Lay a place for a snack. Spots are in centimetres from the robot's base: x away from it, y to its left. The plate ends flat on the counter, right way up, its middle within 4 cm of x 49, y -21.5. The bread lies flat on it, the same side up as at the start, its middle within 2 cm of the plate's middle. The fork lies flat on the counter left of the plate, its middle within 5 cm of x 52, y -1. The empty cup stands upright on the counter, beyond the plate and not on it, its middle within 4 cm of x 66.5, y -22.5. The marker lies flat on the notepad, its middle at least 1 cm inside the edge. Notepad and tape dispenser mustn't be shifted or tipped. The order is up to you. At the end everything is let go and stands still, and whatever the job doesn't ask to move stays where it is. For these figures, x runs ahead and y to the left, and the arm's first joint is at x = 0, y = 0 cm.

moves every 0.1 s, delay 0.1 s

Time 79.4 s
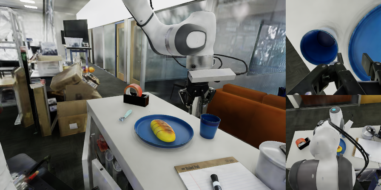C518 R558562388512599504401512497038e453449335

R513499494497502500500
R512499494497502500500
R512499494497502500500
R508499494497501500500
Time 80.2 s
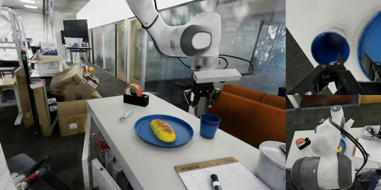C518 R562562388513599503401513500038e456451337

R501499494
R501499495
R501499496
R501500498
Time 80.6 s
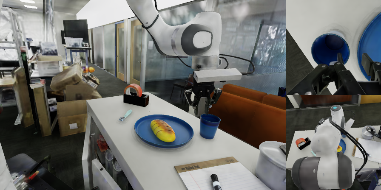C518 R562562387512599501401512500038e456451337

hold
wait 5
R502508500
R503518500
R504524501
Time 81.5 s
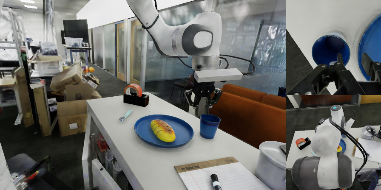C518 R562563386512599500401512499038e457452337

R506527502
R506524504
R506520505
R505512505502500498500
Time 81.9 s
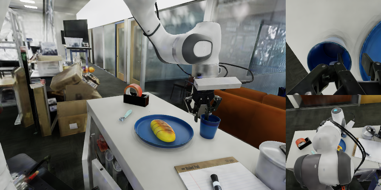C518 R563571385511599498401511499038e459454339

R504506506503500498500
R503501506503500498463
R502500506503500499463
R502500505503500499466
